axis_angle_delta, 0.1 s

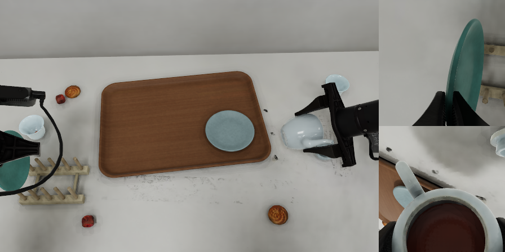R 390 -244 78, 26 64 -72, -86 -20 -48, 72. L 294 340 168, 29 31 -91, 11 -95 -29, 4. Camera 11 -3 672, 56 1 -83, -1 -100 -2

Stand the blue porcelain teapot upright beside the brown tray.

right position: 1.3 0.1 0.1; rotation: -0.98 -0.18 -0.07 7.0; gripper: 6.1
left position: 0.0 0.0 0.0; gripper: 0.0
